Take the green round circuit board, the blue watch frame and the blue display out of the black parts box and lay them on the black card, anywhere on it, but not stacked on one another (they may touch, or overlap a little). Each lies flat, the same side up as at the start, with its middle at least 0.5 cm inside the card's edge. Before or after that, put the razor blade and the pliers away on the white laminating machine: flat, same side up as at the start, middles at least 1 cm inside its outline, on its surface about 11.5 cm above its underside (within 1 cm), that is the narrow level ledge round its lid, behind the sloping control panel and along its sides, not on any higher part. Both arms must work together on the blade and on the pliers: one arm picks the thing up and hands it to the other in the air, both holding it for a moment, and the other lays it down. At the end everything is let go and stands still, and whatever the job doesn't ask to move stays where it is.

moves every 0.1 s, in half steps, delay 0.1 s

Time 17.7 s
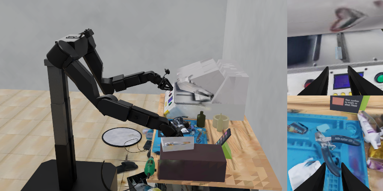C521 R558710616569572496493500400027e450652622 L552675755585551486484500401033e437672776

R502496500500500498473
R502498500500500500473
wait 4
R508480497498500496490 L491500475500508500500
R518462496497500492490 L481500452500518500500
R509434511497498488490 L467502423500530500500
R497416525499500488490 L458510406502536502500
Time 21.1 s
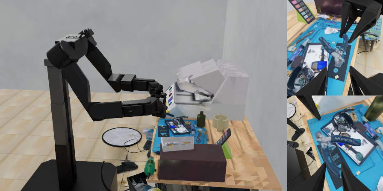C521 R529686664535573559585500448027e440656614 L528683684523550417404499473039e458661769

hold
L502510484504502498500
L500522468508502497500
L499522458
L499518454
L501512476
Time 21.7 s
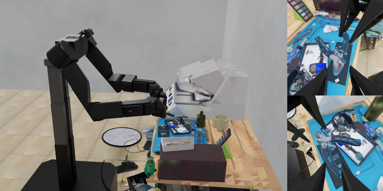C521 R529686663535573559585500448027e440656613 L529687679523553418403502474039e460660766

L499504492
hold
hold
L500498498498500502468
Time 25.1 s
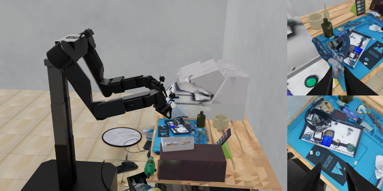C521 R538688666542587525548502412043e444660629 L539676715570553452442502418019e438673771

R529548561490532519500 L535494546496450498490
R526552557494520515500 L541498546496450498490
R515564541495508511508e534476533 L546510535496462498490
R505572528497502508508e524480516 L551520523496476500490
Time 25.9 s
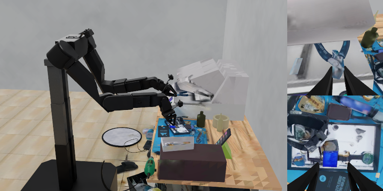C521 R545703675536593509526499404050e454656643 L557678730586549486484500401019e443672760

R498504514 L506524503e507494513
R496504515 L506520503e507494513
R497504512 L504512502
R499502510e504494498 L500512500
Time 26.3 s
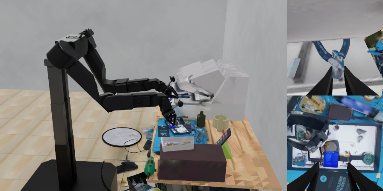C521 R545703676536593509527499404050e454656643 L559681731586550487485499401019e445671761

R498502504 L498512498
R501500492 L500510498
R503498488 L498510498
R501498490 L498512498
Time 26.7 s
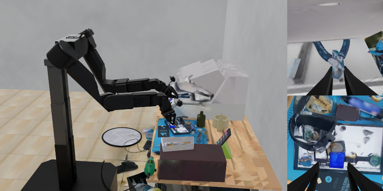C521 R544704679535593511528501404050e454655644 L559681731586549487485499401019e445671762

R501498492 L498510498
R501498492 L498510498
R501500492 L498510498
R501500492 L498508498
L498508498
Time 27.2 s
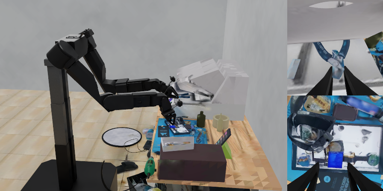C521 R544704678535593510528500404050e454655643 L559681731586549487485499401019e445671761

L498508498
L498508500
L498506500
L500504500
L500504500
R506512501500504500500 L498504500500500502516
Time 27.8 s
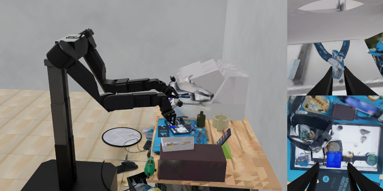C521 R545704677535593510528500404050e455655643 L560681731586549487485500401019e445671761

R512522501500506500500 L498504500500500502516
R505528506 L498504502500500500512
R498530514500502504500 L498504502
R494528521 L479488508
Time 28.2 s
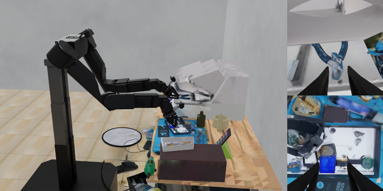C521 R547706674537593508524499403050e456653643 L560681731586549486484500401033e445671761

R495524525 L459474509
R497512525 L445460510
R492512523 L449446514499500494500
R490512523e504496504 L475448511499500490500
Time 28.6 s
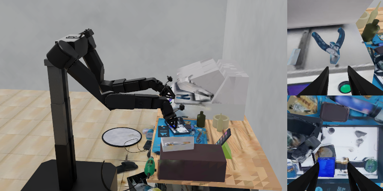C521 R548709674537592508523499403050e457653644 L553681731583554486484499401033e441673762

R490512523e504496504 L495454507499500488500
R491512513 L500470504499500492500
R494508505 L500474504499500494500
R497504506 L500474504499500494500
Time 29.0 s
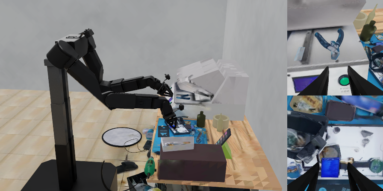C521 R547709676537593508524499403050e457652644 L549678732584553486484500401033e438674763

R497504506 L502474504499500492500
R497504506 L502480504499500494500
R497504506 L500492502
R497504506 L500494502
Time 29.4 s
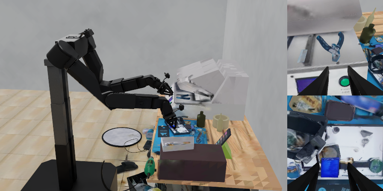C521 R547710676537593508524499403050e457652644 L550675732585551486484500401033e438674763

R497504506
R497502506
R499502506
R499500506
R498500504
R498500504
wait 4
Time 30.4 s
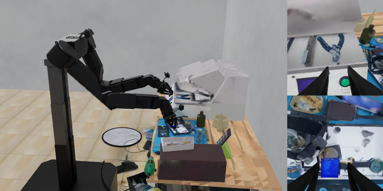C521 R547710677536593508524499403050e457652644 L550674732585550486484500401033e438674763

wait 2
R500498502502500500472
R500498502502500500472
R502500498500500500484
R502500496500500500492
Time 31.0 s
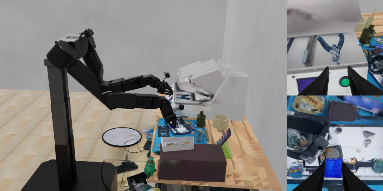C521 R547709677536593509524500403030e457652644 L550674732585550486484500401033e438674763

R502500496500500500492
R502500496500500500492
R501490508 L485502510
R500480518500500496490 L470504521
R496456517501502490490 L446510540
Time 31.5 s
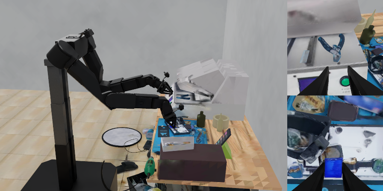C521 R547709678536593509524500403030e457653644 L548674733586550486484500401033e436675764

R489438509502504486490 L431512548
R457454475501518492490 L427508550
R430476431498534498490 L429502548
R422502416498538502490 L444498538
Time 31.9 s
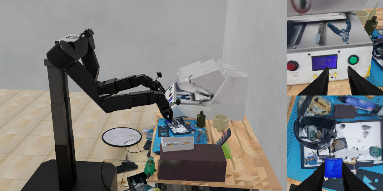C521 R542702681539592507518501402030e452657644 L537676742585551486484500401033e426678770

R429506425498534502490e437538457 L455498531
R465510456500518498490e466518467 L477498513
R489522473497502494490 L492500503
R494528485 L500502496
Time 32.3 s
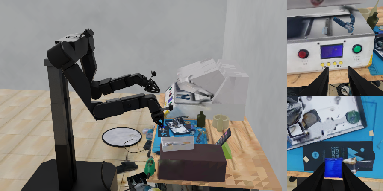C521 R529704668536593498494501400030e440666638 L528676748586550487485500401033e416679775

R491528487 L500502496
R492524485 L500502496
R495520487 L500502496
R493516489
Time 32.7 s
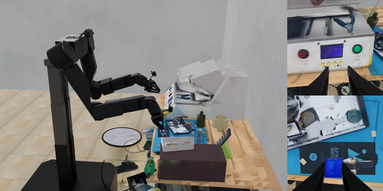C521 R529707668538592498495500400030e439667638 L528676748586550487485500401033e416679775

R493514489
R495510489
R495508489
R495508489
R495508489
R497508488
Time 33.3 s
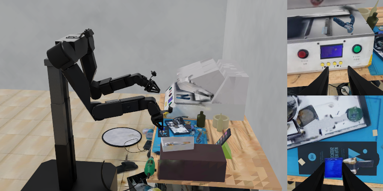C521 R529708668538593498495500400030e439667638 L528676748586550487484500401033e416679775

R499504488
R499502492
hold
hold
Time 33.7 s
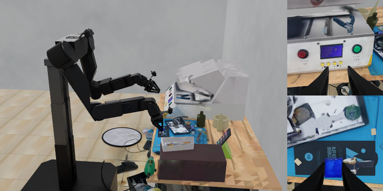C521 R528709666537593498494500400030e439667638 L528676748586550487484500401033e416679775

hold
R500500500500498500515
R500500500500500500515
R500500498500500500511
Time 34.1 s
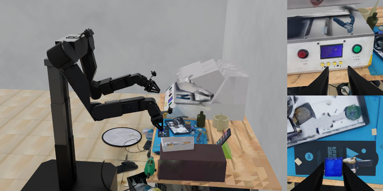C521 R528709666537593498495500400037e439667638 L528676748586550487484500401033e416679775

hold
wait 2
R502474500
R502450500
R552442498501484492505
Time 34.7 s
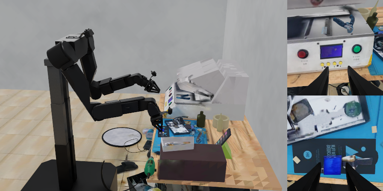C521 R527709666534594498495500400043e440666637 L528676748586550487484500401033e416679775

R594448498504468485505
R617466483502466486508
R610492472501466490506
R566530475500482500500
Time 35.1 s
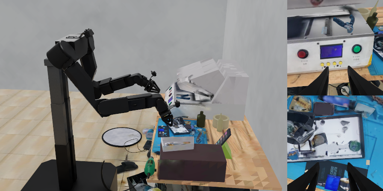C521 R544701668543589512519504402051e449658634 L528676748586550487484500401033e416679775

R538544476496496504500
R511548495499498506500
R501548506499500506500
R507516523
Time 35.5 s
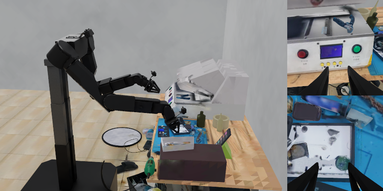C521 R550709661542590512523502403052e456650633 L528676748586550487484500401033e416679775

R501506528
R499502524
R499502526
R501500524
R499502524
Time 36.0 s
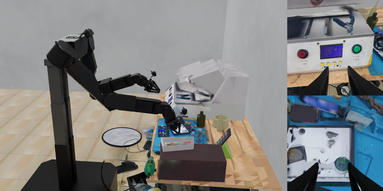C521 R551710661542590512523502403052e458649634 L528676748586550487484500401033e416679775

R498500522
R500502516
R501500506
hold
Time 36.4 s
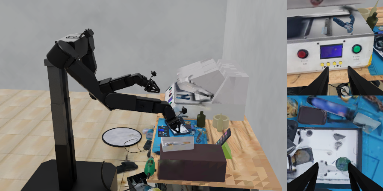C521 R551710664542590513524503403052e458649635 L528676748586550487484500401033e416679775

hold
hold
R500500500500498500463
R500500500500498500463
R500500498500500500477
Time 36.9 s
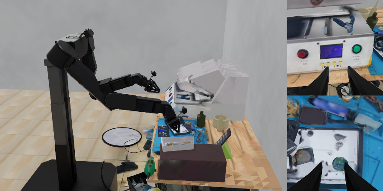C521 R551710665542590514525503403028e458649635 L528676748586550487484500401033e416679775

hold
hold
hold
R500500496
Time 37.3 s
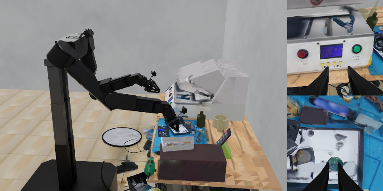C521 R551710665542590514525503403014e458649635 L528676748586550487484500401033e416679775

R500500496
R502486504500502496500
R505472510501502494500
R506470515501498492500
R507470513501498492500
R509476507501498494500
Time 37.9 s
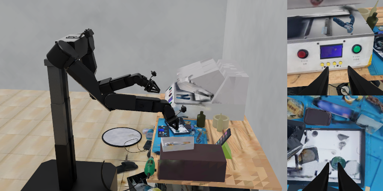C521 R551708666543589514525503403014e457650635 L528676748586550486484500401033e416679775

R506484503
R506488499
R506488497
R506488497500500496540
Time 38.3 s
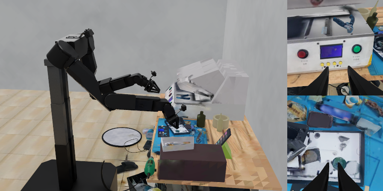C521 R551707667543589514525503403014e457650635 L528676748586550486484500401033e416679775

R506488499500502496540
R504492500500500496534
R502496500500500498515
R500500498500500500506
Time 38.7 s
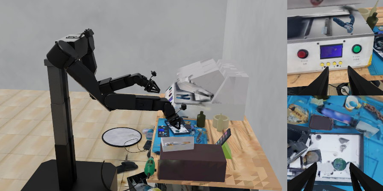C521 R552705667544588514525503403060e457650635 L528676748586550486484500401033e416679775

hold
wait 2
R501516488496502502500
R504530481493504507500
R502536484495504507500
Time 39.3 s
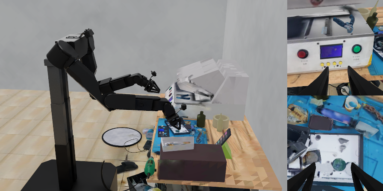C521 R552705667545588514526502403063e457650635 L528676748586550486484500401033e416679775

R504526498
R503510512
R499508510
R499506510
